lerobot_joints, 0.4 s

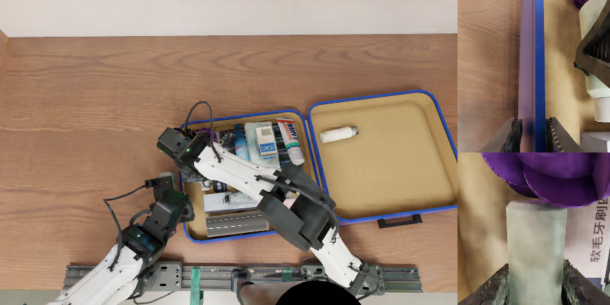R joints 55 127 95 -51 7 46, 278 105 43, 18 2 -98, 14 -99 0, 32. L joints -35 50 7 -7 -12 -44, 206 160 44, 64 -16 -75, 13 -94 31, 15. Camera 18 16 914, 34 2 -94, 1 -100 -2
{"right_j1.pos": 55.3, "right_j2.pos": 126.9, "right_j3.pos": 95.0, "right_j4.pos": -50.7, "right_j5.pos": 6.8, "right_j6.pos": 46.0, "right_grip.pos": 34, "left_j1.pos": -34.6, "left_j2.pos": 50.2, "left_j3.pos": 7.2, "left_j4.pos": -7.4, "left_j5.pos": -12.4, "left_j6.pos": -43.6, "left_grip.pos": 15}

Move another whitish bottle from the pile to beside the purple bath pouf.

{"right_j1.pos": 56.3, "right_j2.pos": 127.7, "right_j3.pos": 92.7, "right_j4.pos": -47.5, "right_j5.pos": 8.1, "right_j6.pos": 47.4, "right_grip.pos": 26, "left_j1.pos": -34.6, "left_j2.pos": 50.2, "left_j3.pos": 7.2, "left_j4.pos": -7.4, "left_j5.pos": -12.4, "left_j6.pos": -43.6, "left_grip.pos": 8}
